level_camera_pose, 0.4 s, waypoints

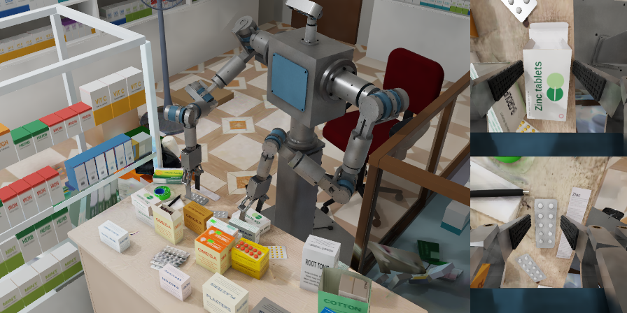R -175 1287 1625, -1 100 0, 55 1 83, 50. L 55 1297 1472, -19 98 8, 73 9 68, 80. Camera 1322, 0 56 83, 100 0 0
R456822656499600500555501583050 L514824618481598508573509568080

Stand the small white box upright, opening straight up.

R453805661499600500556501583050 L514825617510598483573504568081
